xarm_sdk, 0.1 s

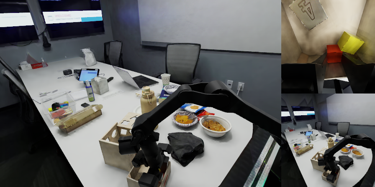R 316 248 29, -19 -16 -97, 36 -93 8, 25. Camera 34 534 575, 71 -56 -42, -65 -75 -10
arm.set_servo_cartesian([316.1, 247.8, 28.8, 175.2, 13.4, 19.8])
arm.set_gripper_position(249)

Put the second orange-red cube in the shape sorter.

arm.set_servo_cartesian([315.6, 247.3, 41.0, 175.1, 13.5, 19.8])
arm.set_gripper_position(119)
